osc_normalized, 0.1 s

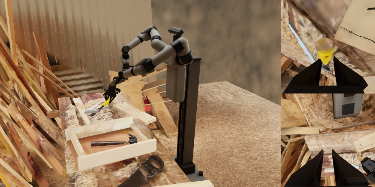R 262 -393 175, 0 1 -100, 14 99 1, 24. L 483 -167 72, 30 0 -96, -60 78 -18, 33. Camera 927 1757 852, -33 -88 -34, -94 35 0

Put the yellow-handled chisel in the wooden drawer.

[0.000, 0.000, 0.000, 0.000, 0.000, 0.000, 0.45, -0.055, -0.025, 0.031, -0.020, 0.012, -0.020, 1.00]
